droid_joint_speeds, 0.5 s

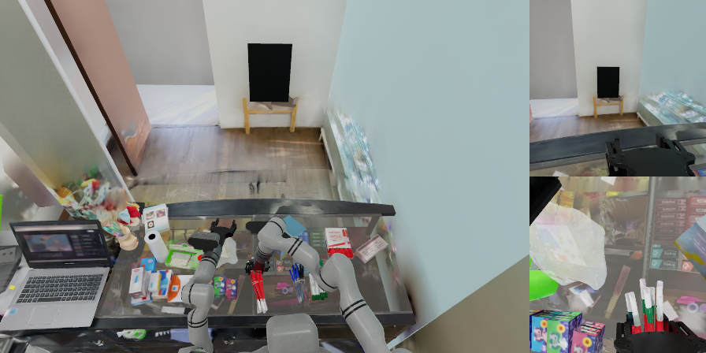R joints 106 108 -107 -31 -109 -91 226, 372 105 36, 3 19 -98, 14 -97 -19, 47. L joints -22 -122 68 122 157 69 -174, 524 224 153, 94 -15 -29, -15 -99 2, 62. Camera -98 77 1091, 68 -1 -73, -1 -100 0

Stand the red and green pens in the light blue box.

[-0.42, -0.51, 0.12, -1.49, -0.07, -0.12, 0.44, 0.96, 0.00, 0.00, 0.00, 0.00, 0.00, 0.00, 0.00, 0.00]
